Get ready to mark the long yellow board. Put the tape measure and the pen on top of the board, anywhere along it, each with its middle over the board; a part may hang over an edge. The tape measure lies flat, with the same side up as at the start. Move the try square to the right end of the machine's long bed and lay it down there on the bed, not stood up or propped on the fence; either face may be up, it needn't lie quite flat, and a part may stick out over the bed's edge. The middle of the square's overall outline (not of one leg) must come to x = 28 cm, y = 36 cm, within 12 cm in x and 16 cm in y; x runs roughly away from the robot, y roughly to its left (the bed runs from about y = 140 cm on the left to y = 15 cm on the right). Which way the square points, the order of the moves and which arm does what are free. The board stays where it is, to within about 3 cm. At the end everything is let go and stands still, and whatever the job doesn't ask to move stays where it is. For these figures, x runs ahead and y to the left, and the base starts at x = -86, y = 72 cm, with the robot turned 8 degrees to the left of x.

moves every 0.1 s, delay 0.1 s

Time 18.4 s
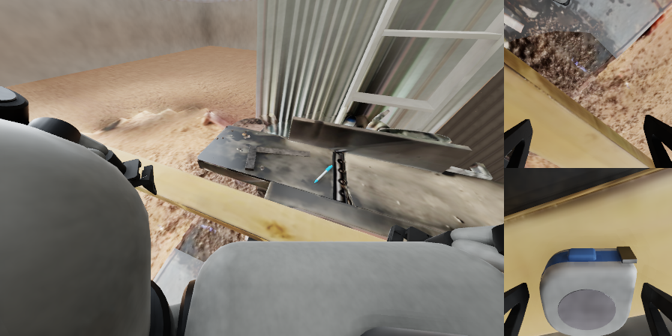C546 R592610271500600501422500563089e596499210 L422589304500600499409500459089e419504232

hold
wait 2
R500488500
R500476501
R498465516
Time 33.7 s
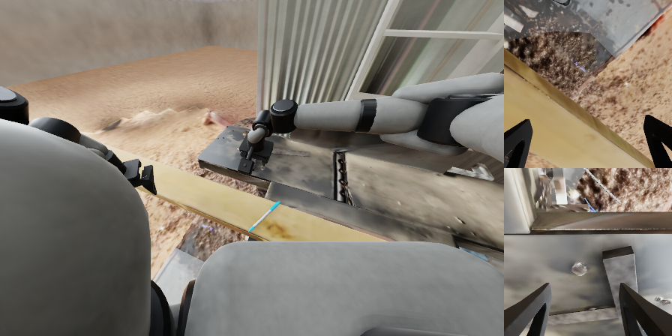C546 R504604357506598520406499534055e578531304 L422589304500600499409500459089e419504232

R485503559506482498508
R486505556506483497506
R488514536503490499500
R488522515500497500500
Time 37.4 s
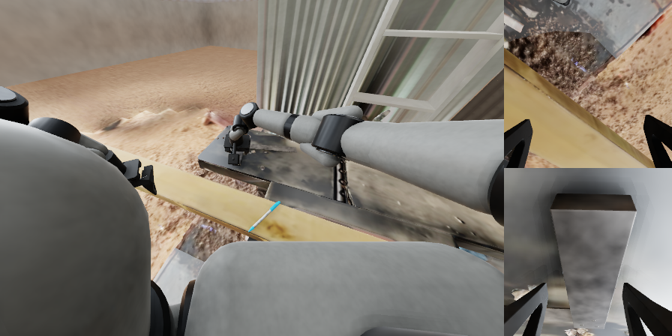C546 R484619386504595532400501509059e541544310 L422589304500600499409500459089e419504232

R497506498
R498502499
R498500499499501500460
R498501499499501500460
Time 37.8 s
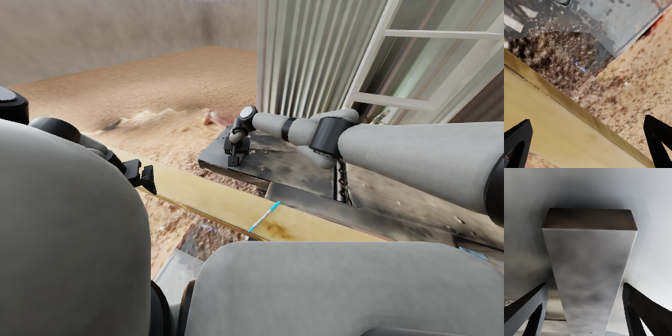C546 R484621385504595531400501510052e540545310 L422589304500600499409500459089e419504232

R498501498500500500460
R499501498500500500464
R498500499500500500464
R500500500500500500464
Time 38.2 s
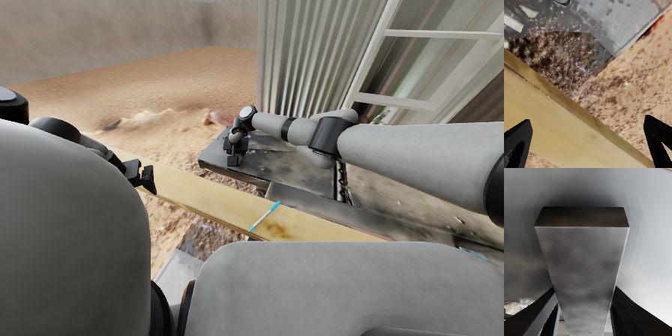C546 R483621385503595531400500509037e539545310 L422589304500600499409500459089e419504232

R501493500
R501486500
R503471500
R506458502
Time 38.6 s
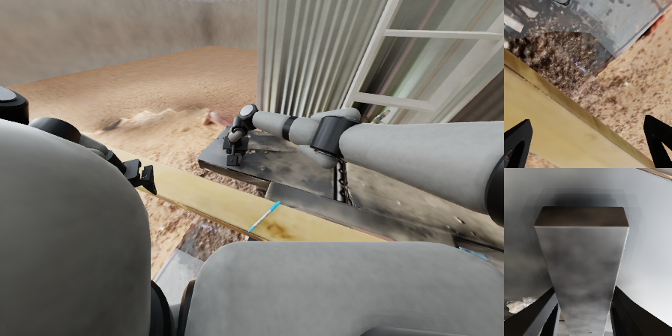C546 R483619384503596529400500509037e541544310 L422589304500600499409500459089e419504232

R512460503
R517468502e528492502
R514484501e520498501
R508496502
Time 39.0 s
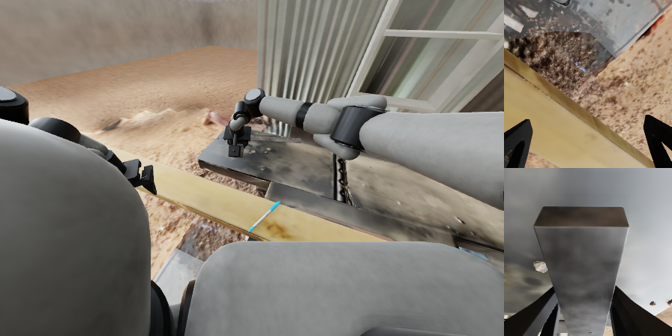C546 R487607383503595530400501508037e549540311 L422589304500600499409500459089e419504232

R502498503
R499497501
R498497501
R498497501
R499497501
R499497501
R499498501
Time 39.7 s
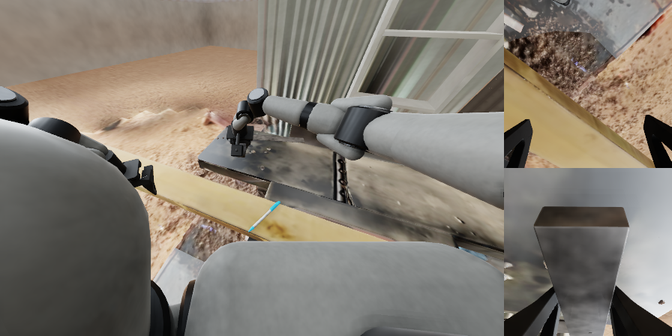C546 R488606383504595530400501509037e551540311 L422589304500600499409500459089e419504232

hold
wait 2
R514500496500502500490
R528500492500503500490
R550502489500505499490
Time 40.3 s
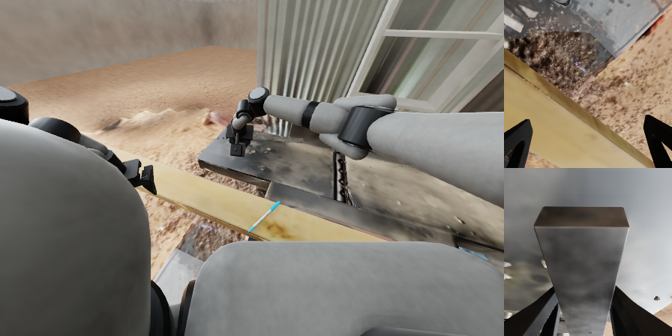C546 R488605382502595530400499510037e556540310 L422589304500600499409500459089e419504232

R567506488500507498490
R573505486500508498490
R573503485500507498490
R570501485500507499490e555494474
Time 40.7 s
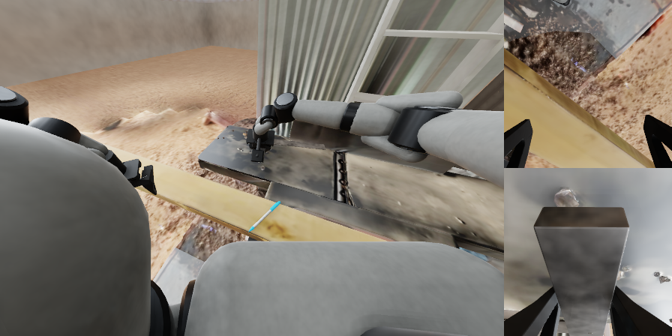C546 R512607375506595530401501517037e577537305 L422589304500600499409500459089e419504232

R569501484500507500490e551495471
R570504483500508500490
R571507482499508499490
R570505482499507499490
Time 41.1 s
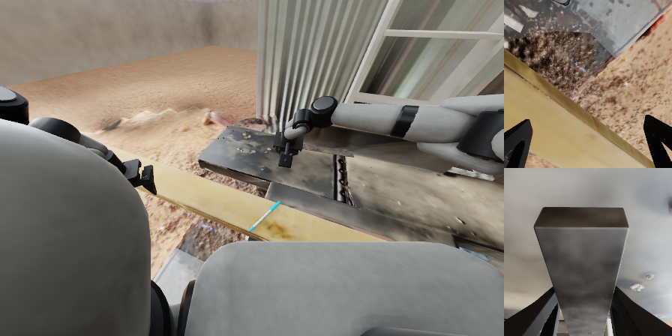C546 R537607368508595529403500525037e596533294 L422589304500600499409500459089e419504232

R568503482500506500490
R568502481500506499490
R569503480499506499490
R568502480500506499490e522490463
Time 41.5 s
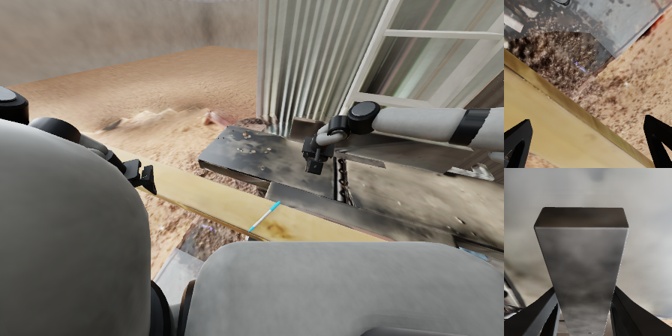C546 R563608361510595528406500534037e607527280 L422589304500600499409500459089e419504232

R568502480500506499490e519491464
R568505479499507499490
R569505478499507499490
R569504479499506499490
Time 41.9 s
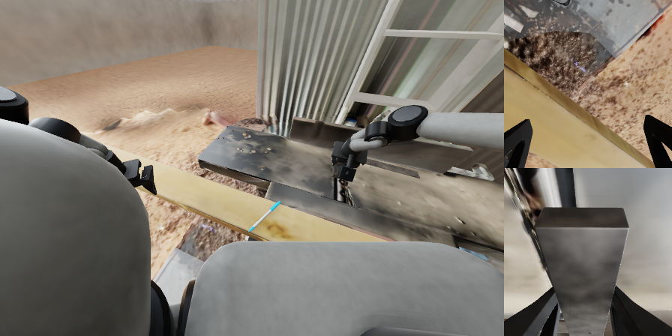C546 R587608354512595528409499541037e614522267 L422589304500600499409500459089e419504232

R572505478499507499490
R571505478499507499490
R569504478499507499490
R570503478499507499490
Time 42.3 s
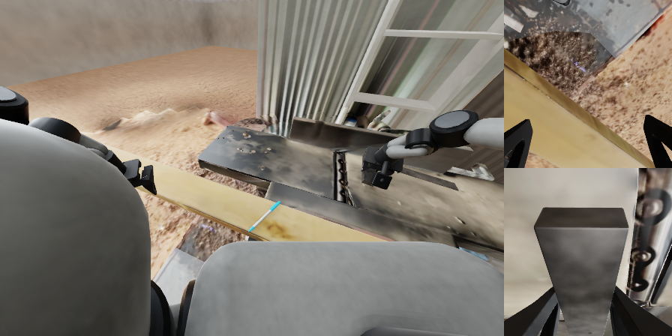C546 R613609346514595527413499549037e616519259 L422589304500600499409500459089e419504232

R569503478499507499490
R569503478499507499490
R568504477499507499490
R554514481499504499490
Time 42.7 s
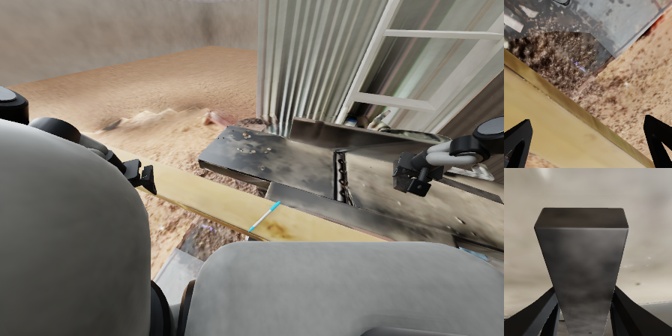C546 R639609339517595526417499556037e617518256 L422589304500600499409500459089e419504232

R541525484
R519529490
R506527494
R500519499
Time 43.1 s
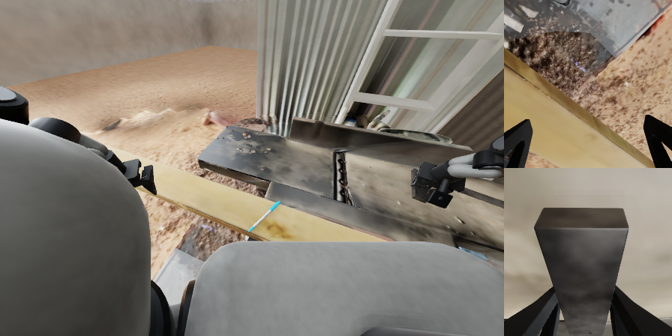C546 R653617334519595525419501558037e617522258 L422589304500600499409500459089e419504232

R503513498
R505507497499501500540
R506503496499501500540e503505498
R504502497499501500540e503504497
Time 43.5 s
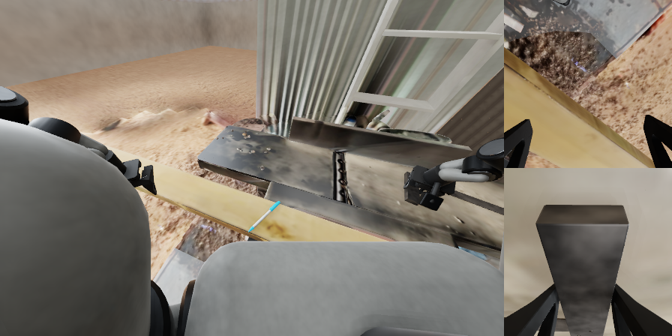C546 R652620336518595526418499558051e618525259 L422589304500600499409500459089e419504232

R502508489497501500521
R501513485495501500506
R499509491497500500500
R500503497
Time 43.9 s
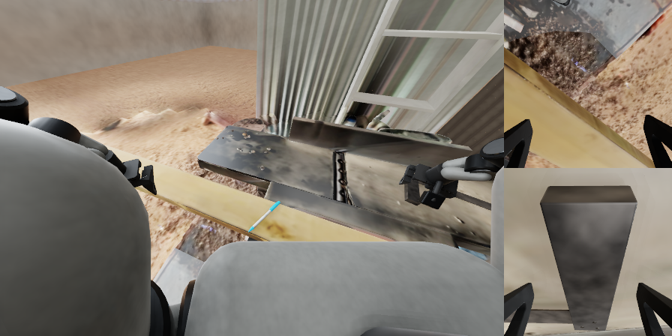C546 R653620336519595526419500558081e618525259 L422589304500600499409500459089e419504232

R500502498
R500502499
hold
hold
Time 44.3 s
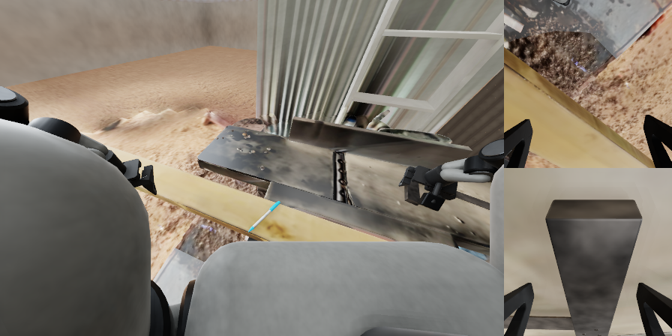C546 R653621335518595525419500558081e618525259 L422589304500600499409500459089e419504232

hold
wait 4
R500490500
R500480500
R496464497
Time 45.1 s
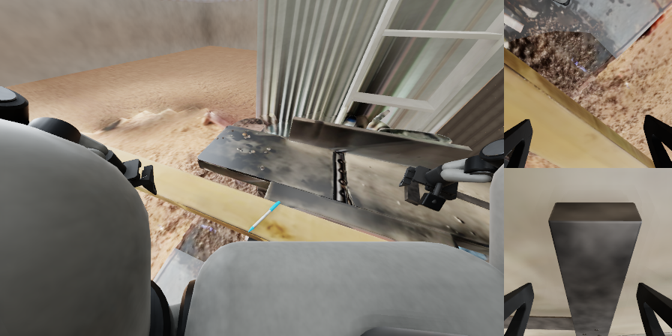C546 R653620334518595524419501558081e618524258 L422589304500600499409500459089e419504232

R492454495
R481454486
R472460477
R466470474
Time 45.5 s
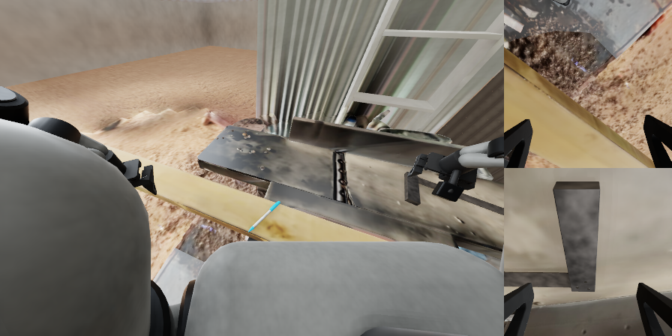C546 R646603331518595525418500558081e616514250 L422589304500600499409500459089e419504232

R468474476
R476480480
R482485485
R493492493
